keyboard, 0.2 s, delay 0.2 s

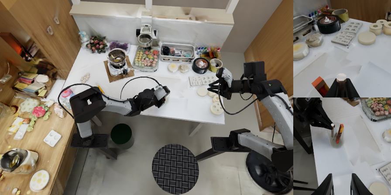R 298 669 399, -75 58 32, 40 0 92, 22. L 99 800 444, 76 30 57, 56 13 -82, 8. Camera 933, -2 89 46, 100 2 0

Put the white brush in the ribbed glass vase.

R> x1 L> x8
